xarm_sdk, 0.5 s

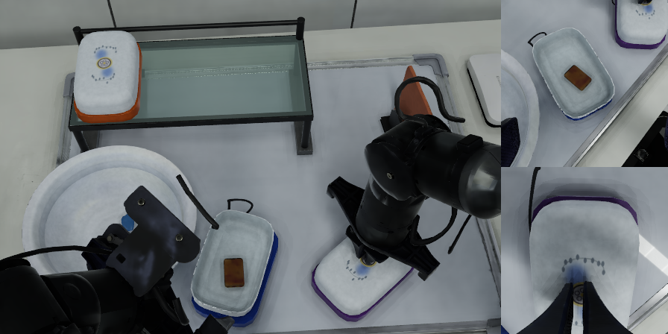R 279 -143 70, 0 0 -100, -77 -64 -1, 5. L 205 69 174, 38 -40 -84, -73 -68 0, 100. Camera 2 7 729, 52 -2 -85, -5 -100 -1
right.set_servo_cartesian([279.3, -143.1, 69.5, -179.7, 0.0, -50.6])
right.set_gripper_position(41)
left.set_servo_cartesian([204.7, 68.7, 173.6, -180.0, -33.4, -46.8])
left.set_gripper_position(848)

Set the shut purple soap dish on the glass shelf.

right.set_servo_cartesian([347.8, -196.7, 131.3, -174.8, -15.1, -21.2])
right.set_gripper_position(306)
left.set_servo_cartesian([242.6, -39.7, 129.1, -180.8, -30.9, -48.8])
left.set_gripper_position(849)
